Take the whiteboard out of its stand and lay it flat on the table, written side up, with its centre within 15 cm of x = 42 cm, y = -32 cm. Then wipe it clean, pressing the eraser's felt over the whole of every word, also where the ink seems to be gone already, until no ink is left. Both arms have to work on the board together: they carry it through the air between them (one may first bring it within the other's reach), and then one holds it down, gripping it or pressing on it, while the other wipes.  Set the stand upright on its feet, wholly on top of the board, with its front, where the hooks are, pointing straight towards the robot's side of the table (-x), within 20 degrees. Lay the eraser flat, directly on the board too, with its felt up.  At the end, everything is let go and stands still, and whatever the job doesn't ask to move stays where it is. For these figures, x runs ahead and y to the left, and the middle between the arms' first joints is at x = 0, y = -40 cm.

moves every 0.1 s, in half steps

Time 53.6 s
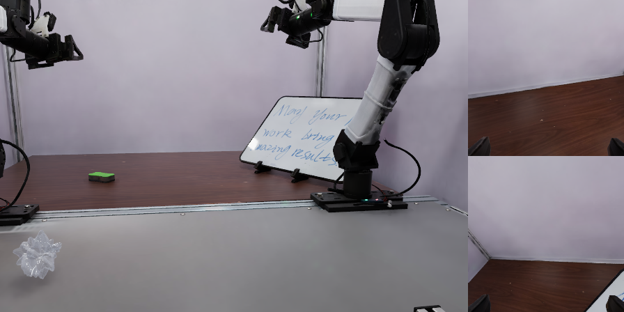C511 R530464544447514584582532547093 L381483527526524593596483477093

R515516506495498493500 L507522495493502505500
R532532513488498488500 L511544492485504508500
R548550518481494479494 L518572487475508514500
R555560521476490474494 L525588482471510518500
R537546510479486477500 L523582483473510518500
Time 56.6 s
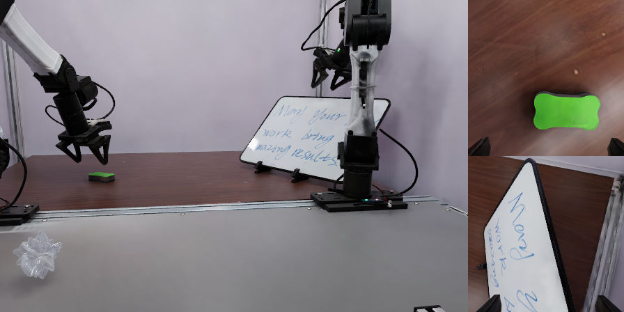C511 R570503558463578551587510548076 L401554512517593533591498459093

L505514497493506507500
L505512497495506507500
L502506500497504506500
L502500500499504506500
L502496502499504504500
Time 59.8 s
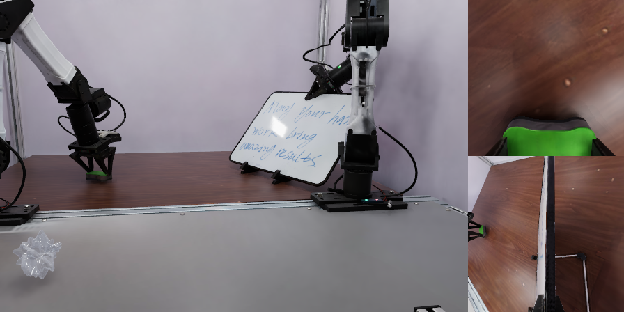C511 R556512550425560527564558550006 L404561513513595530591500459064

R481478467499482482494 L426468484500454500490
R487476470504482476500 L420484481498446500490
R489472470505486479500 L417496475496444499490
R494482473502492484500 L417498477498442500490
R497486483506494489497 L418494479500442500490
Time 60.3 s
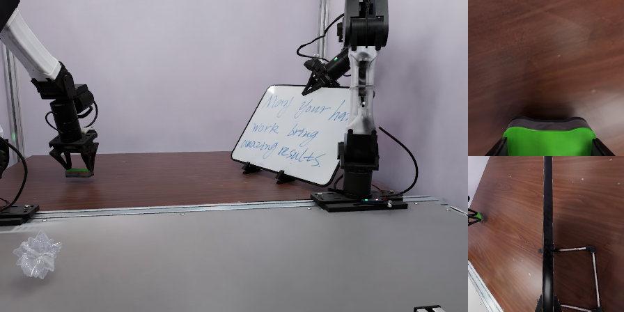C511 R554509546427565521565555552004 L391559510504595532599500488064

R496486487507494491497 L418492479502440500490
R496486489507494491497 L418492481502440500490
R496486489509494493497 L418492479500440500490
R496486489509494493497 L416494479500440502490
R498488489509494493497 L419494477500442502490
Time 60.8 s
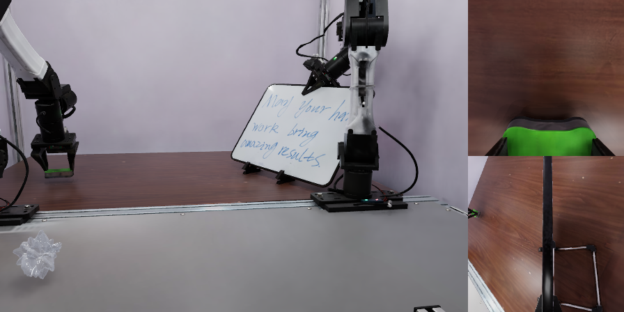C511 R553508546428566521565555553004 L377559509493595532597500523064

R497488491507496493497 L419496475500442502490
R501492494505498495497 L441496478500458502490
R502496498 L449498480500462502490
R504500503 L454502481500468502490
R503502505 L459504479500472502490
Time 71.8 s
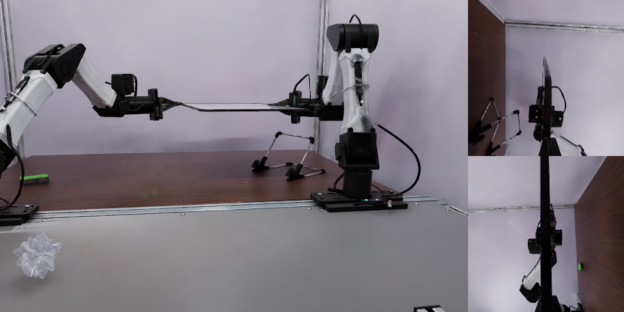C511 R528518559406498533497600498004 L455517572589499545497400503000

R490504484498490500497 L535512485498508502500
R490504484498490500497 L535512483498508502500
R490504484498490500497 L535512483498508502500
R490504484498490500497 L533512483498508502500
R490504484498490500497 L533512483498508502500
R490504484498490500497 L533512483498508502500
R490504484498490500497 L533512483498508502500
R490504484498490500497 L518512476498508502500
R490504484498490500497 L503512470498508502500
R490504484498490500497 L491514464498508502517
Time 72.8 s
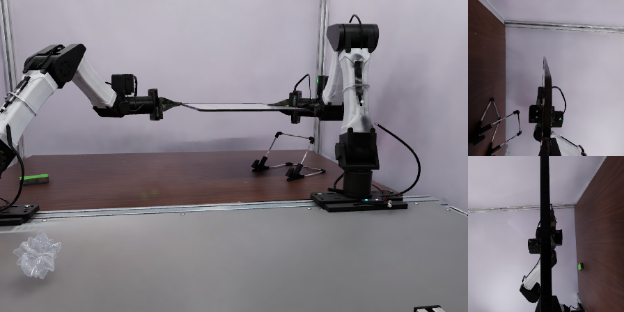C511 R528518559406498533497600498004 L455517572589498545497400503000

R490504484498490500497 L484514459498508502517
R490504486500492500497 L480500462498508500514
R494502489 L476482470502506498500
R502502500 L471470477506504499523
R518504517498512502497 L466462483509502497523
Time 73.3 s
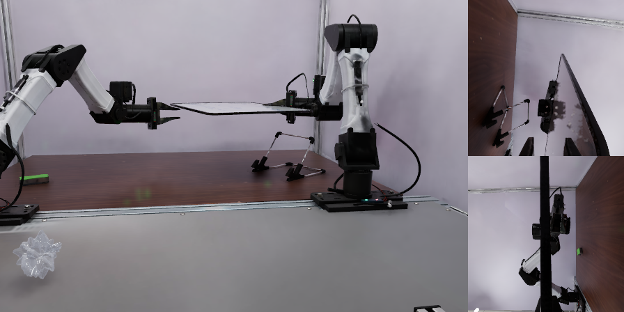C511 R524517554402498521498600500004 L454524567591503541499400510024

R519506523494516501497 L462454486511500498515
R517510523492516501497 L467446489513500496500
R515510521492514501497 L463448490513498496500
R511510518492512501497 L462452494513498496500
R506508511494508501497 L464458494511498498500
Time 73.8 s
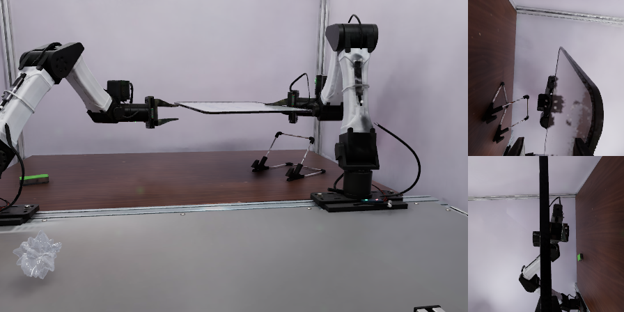C511 R525517556403498526497600500004 L453524565592502540499400509039

R501508504 L468462497511498498500
R498506500 L470462497509498497500
R499506496 L472464496509498497500
R497504493 L472468498509498497500
R497502493 L472470498506496499500
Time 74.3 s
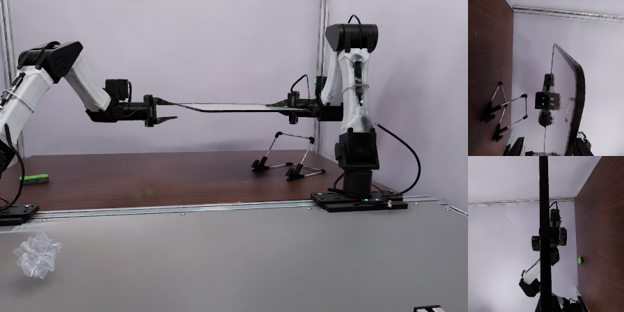C511 R526518557404498529497600497004 L452521564592501539498400507039

R497500493 L476474500506496499500
R499498496 L484482501
R499498496 L496494499
R499498496 L502508498
R499498496 L502512498
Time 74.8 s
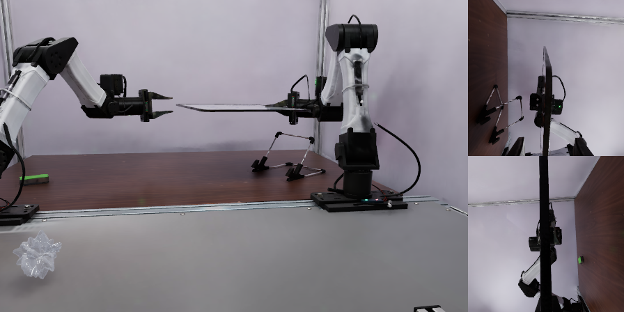C511 R526518557404498529497600497004 L449517565591499541497400504039

L504510501
L504508501
L504508501
L502508500
L502508500
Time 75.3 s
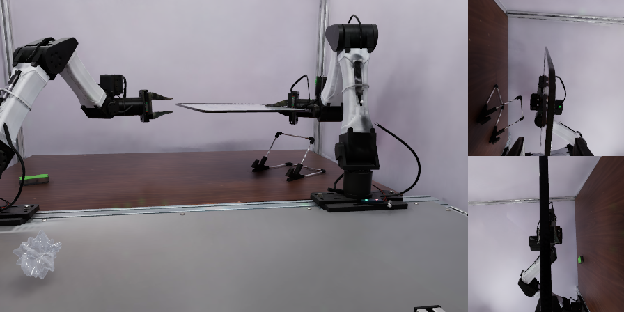C511 R526518557404498528497600498004 L449517565591499541497400504039

L500508502
L500508502
L500508502
L502506500
L502506500
L500506502
L500506502
L500506502
L500506502
L511504506
L521504509
L536500516502500502500
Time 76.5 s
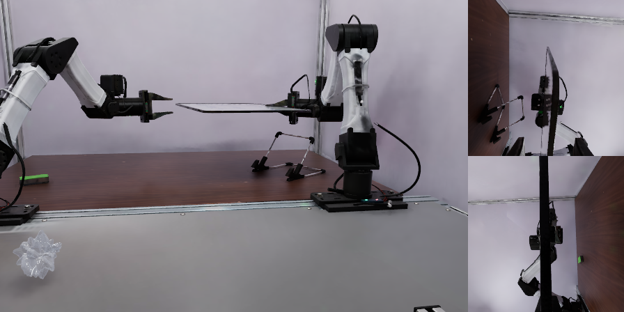C511 R526518557404498528497600498004 L449518565591500541497400505039

L547498522503500505500
L543496521
L539498520501498504495
L531500521502496502495
L527500524
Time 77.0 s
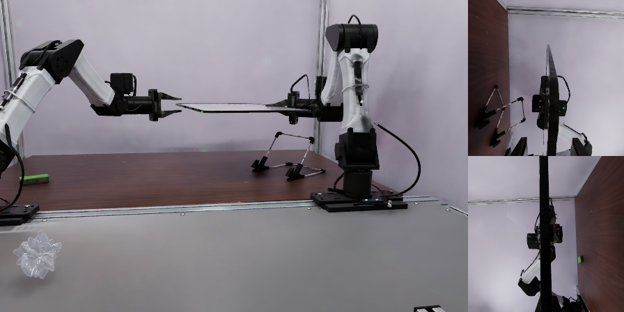C511 R526518557404498528497600498004 L456517567592501539500400503034

L527500522502496502500
L522500518
L520498517
L520498515
L522498518504496501500
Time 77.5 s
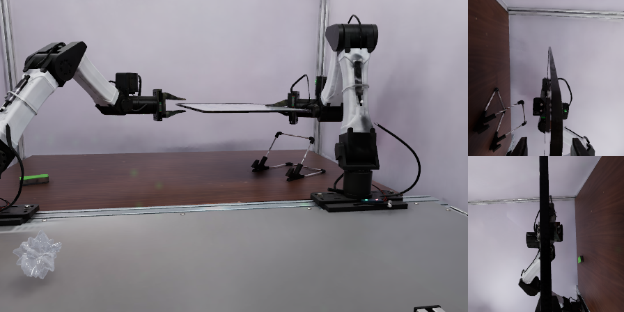C511 R526518557404498528497600498004 L459518568592502539501400504034

L524498516
L518496513
L512496512
L508496511
L506494511
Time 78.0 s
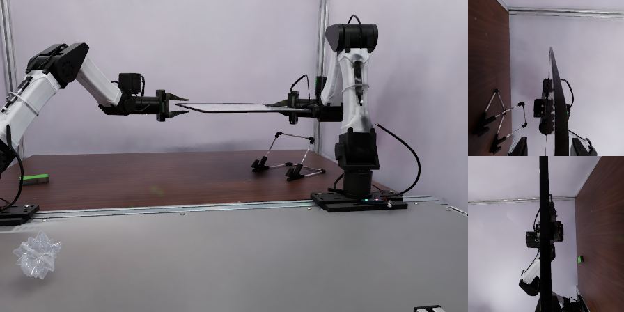C511 R526518557404498528497600498004 L461518569592503539502400503034

L506494511502498500466
L506494511502498500466
L505496509502498500482
L503498505
L502498502
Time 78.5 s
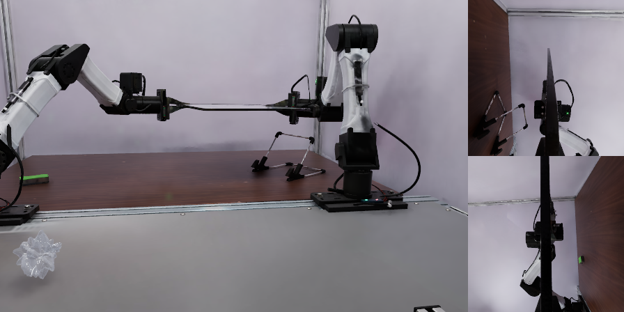C511 R526518557404498528497600497004 L462518570592503539502400502004

hold
hold
hold
hold
L500498502
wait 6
R472502500500494498497 L471500491500494500496
R447504500500490498497 L442502481500490500496
R423506500500486498497 L418506469500486500496
R407498501504482501497 L405494459502484498496
R404486505508482501497 L404478456508484499496
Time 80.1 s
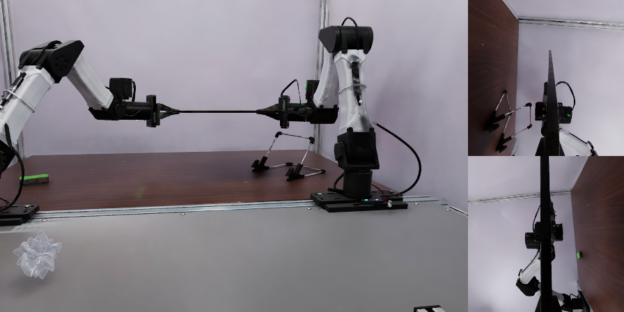C511 R517522556403500523498600492004 L452523566589505546502400507004

R431480503512486502497 L428470468510488500496
R431480501512488502497 L428470470510488500496
R427484501512486502497 L426472468510488500496
R411488502510484502497 L409476459510484500496
R425486502510486502497 L429474464510490500496
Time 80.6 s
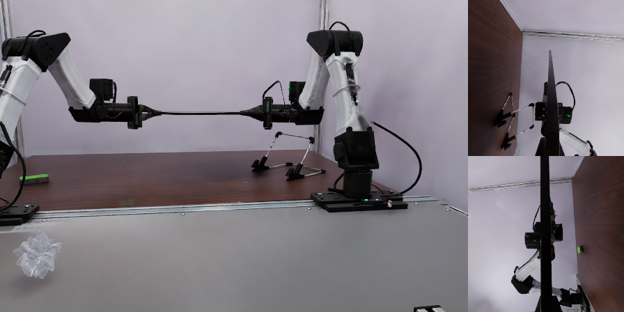C511 R504523557401500515499600492004 L438524561585505553502400507004

R425486500510486502497 L429476462510490500496
R423490500510486502497 L425478464510488500496
R409496498510484502497 L410484455510484500496
R423492498510486502497 L431480461510490500496
R425500498510488502497 L433486461510490500496
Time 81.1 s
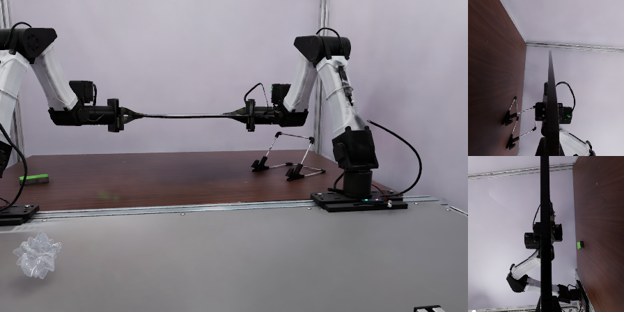C511 R491525556400500507499600493004 L425525555580505560501400507004

R423506498510486504497 L431492463510490500496
R411516498508484503497 L416502456510486500496
R404524495508482503497 L414508452510488502496
R406524491510484504497 L416508452512488502496
R408522492509484506497 L420506453514488502496
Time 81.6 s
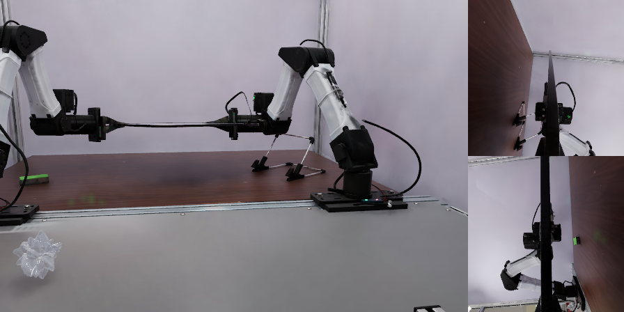C511 R477533556400501498501600491004 L411533549574507567501400509004

R410524494511486506497 L422506453514490502496
R408526494511484506497 L420508453516488502496
R412524492511486506497 L426506456516490502496
R412528490509486506497 L426510454514490502496
R412532490507486505497 L428516454512490500496
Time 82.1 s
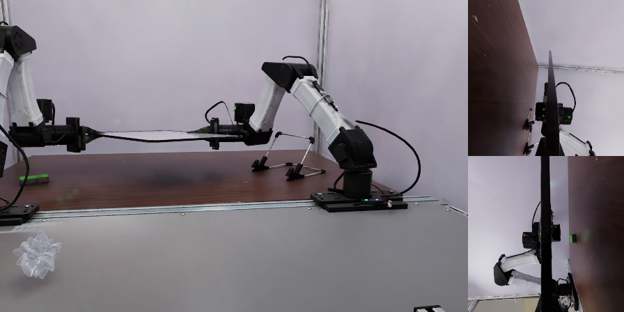C511 R461541555401499489500600494004 L397539542567507574502400507004

R434524492505488505497 L447510463512494500496
R451518490504492503497 L464502472510498500496
R467506491504494503497 L477492478511500498496
R475496494506496503497 L485482481511502498514
R479496495504496503497 L489482482511502498511
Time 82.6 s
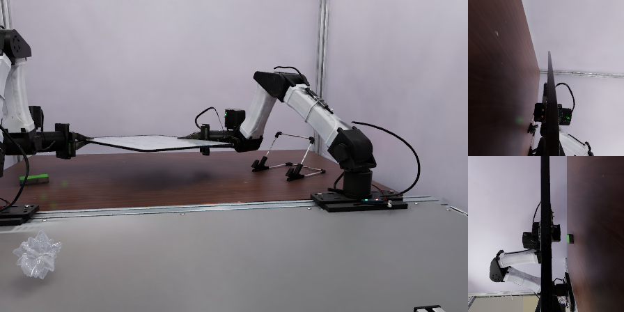C511 R455545555401498485499600495004 L390542540564506577501400507010

R483496493 L495484483508504499509
R488490496 L499488482508506501500
R488492496 L501488480510506504500
R489492494 L501488480510506504500
R490492496 L503490480508506503521
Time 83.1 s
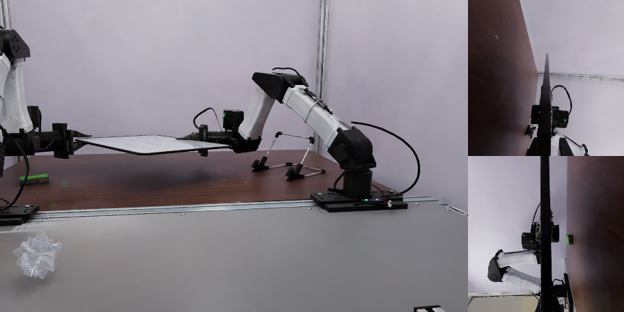C511 R453545554401498485499600496004 L389542539563505578500400506018

R494492497 L504490485508506503521
R498492500 L501492482504508503529
R500486502 L493494479502506502516
R501488504 L475494464502504502518
R501486506 L463492450501504504509
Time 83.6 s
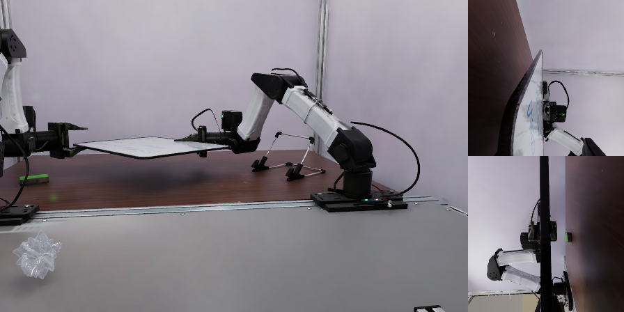C511 R453546554401499483500600495004 L388541536564503577501400503053

R501490504504502501497 L457490441504508511508
R501496504506502499497 L455488436505512517500
R500510500511502492497 L467492442508520526500
R498520500519502485497 L476504448505524531500
R496528497523502479497 L485518453505530535500
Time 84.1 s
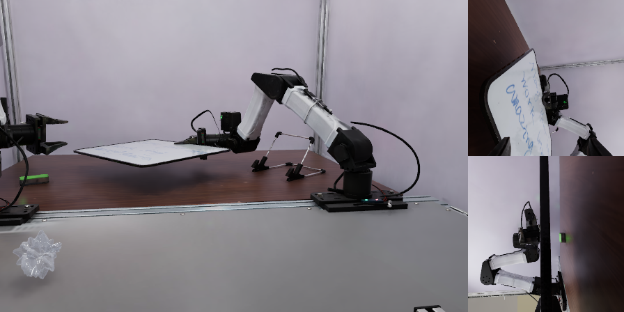C511 R452549554401502483503600497004 L377535526566504575512401494061

R495526495528502476497 L490526458502532537500
R495512495529500480497 L488526462502532539500
R495494495531498485497 L488522462504532539500
R496480497524498488514 L491524454502532539500
R501492496516500486500 L490524448502534541500
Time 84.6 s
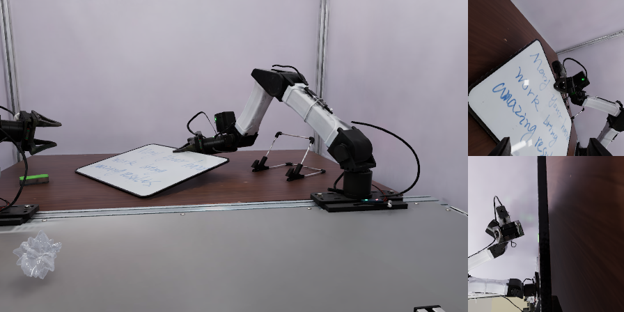C511 R451555553403516484515598510011 L372537523573517567537409483061

R505506497507502483512 L489518442505536545500
R507510495507502483500 L488508433507540548500
R511508496503502478519 L487504427508542550500
R512508498500502476519 L488506423508544552500
R514506498498502473527 L486512419506544554500
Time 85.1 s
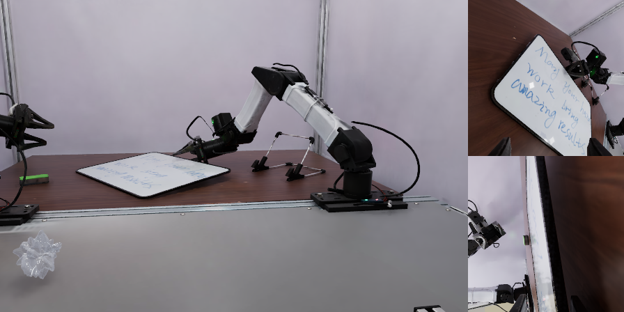C511 R452561553405527485526596507035 L367536521574528561554421470061

R518506499496502473516 L489516417502544553500
R519506497498502473517 L493514416502544551500
R523516496496502471508 L496512420499542544500
R525522494498502471507 L501512427496538538500
R530528493499502469500 L498508435496534536500
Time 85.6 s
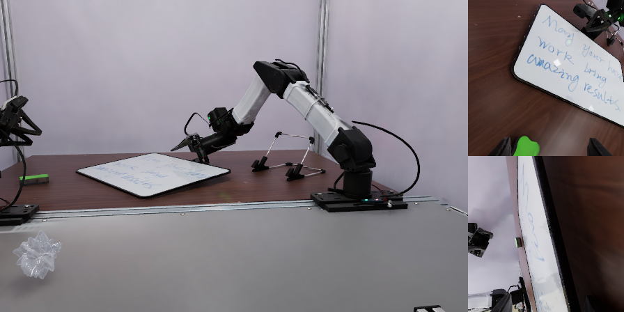C511 R452561554408537486537593506059 L361537512571550549570450449061

R536530491501502470500 L493506440498532536500
R540532492501500468500 L491502444500532536500
R542532490500500462500 L488506449504530539500
R544534489501500456500 L485512453506530539500
R545536487502500450500 L484536459506530539500
